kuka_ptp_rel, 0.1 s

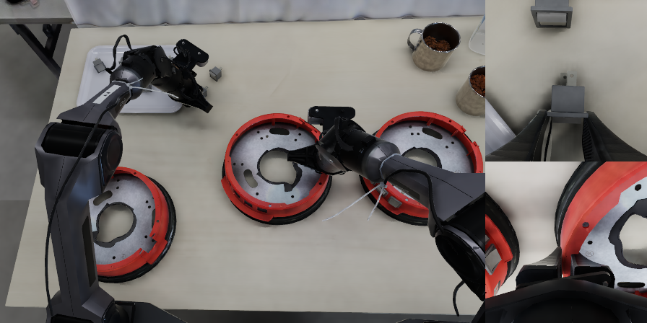R joints 36 110 -64 -16 38 49, 330 -101 63, 25 -2 -97, 3 100 -2, 8. L joints -7 134 -98 -16 43 43, 506 198 22, 27 -21 -94, -62 -78 0, 24. Camera 0 1 853, 38 8 -92, 6 -100 -7

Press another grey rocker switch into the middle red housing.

R: PTP_REL {A1 -0.03, A2 0.02, A3 0.03, A4 -0.01, A5 -0.05, A6 -0.02}
R: GRIP(0.0)
L: PTP_REL {A1 0.01, A2 -0.97, A3 -0.37, A4 0.23, A5 1.29, A6 -0.07}
L: GRIP(17.5)
